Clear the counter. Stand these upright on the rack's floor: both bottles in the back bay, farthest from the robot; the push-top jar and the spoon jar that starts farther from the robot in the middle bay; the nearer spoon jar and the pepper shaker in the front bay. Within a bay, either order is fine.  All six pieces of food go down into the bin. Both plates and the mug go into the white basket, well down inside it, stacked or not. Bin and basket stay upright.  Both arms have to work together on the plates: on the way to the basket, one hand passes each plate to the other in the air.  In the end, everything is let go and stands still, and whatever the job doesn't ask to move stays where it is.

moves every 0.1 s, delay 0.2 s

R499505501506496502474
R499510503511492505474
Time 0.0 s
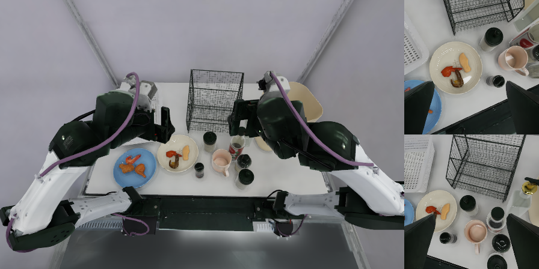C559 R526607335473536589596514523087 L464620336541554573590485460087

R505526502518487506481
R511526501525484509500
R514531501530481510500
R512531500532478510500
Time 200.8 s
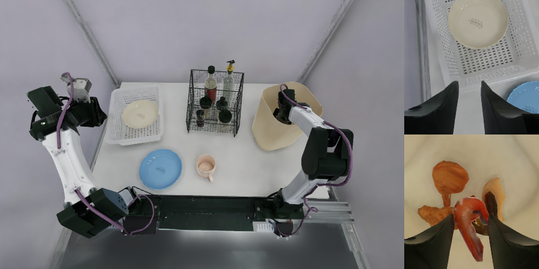C559 R587694373521591535587499450045 L399638360510556582599499489026

hold
hold
hold
R503487501503500497500
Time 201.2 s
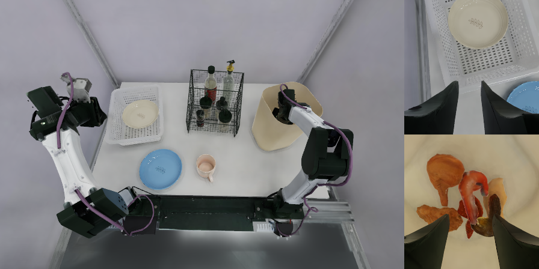C559 R587694373521591535587499450052 L399638360510556582599499489026

R506474503506500494500
R508453506509500492500
R510433509513500490500
R510415509515500490500
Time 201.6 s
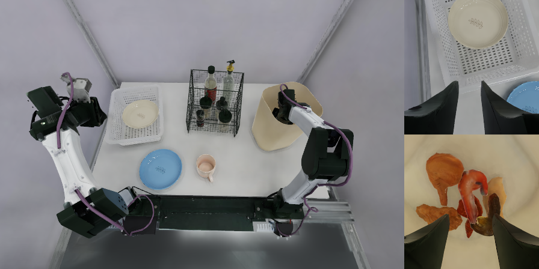C559 R587694372521591535587499450052 L399638360510556582599499489026

R509408505513500490500
R507408499510500490500
R505410495508500489500
R502413490510500488500
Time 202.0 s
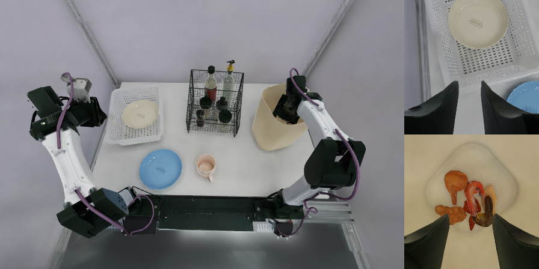C559 R590670377527583548586502449052 L399638360510556582599499489026

R502412487512500486500
R501415484514500486500
R501416485515500486500
R498430485513499488500
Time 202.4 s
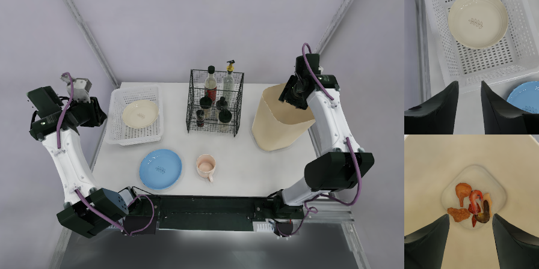C559 R590647379532576557586502449052 L399638360510556582599499489026

R496443485509497490500
R483463480506488489500
R471474476505480488500
R454494469504469485500
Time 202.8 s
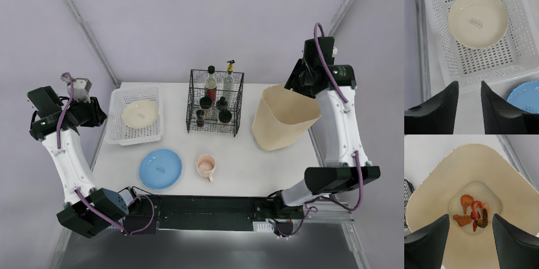C559 R587623377537563569588501452052 L399638360510556582599499489026

R445507466505461483500
R439519466505456482500
R436522470506454483500
R434522474506453484500
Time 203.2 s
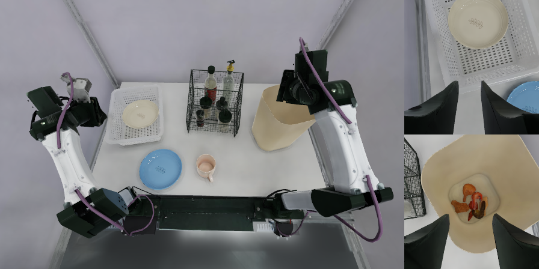C559 R574624365522560577597490480052 L399638360510556582599499489026

R433522474506453485500
R431523473506452486500
R430523470507452487500
R429525468507452488500
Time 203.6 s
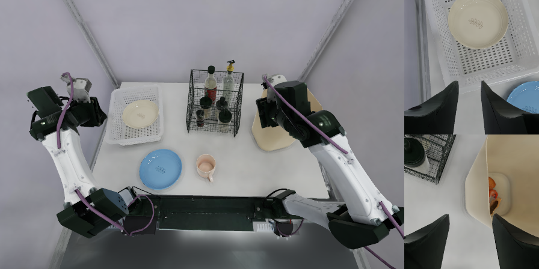C559 R554633353493559580593475526052 L399638360510556582599499489026

R428525466507452488500
R426527465507453489500
R425528464507453489500
R426531464506453490500
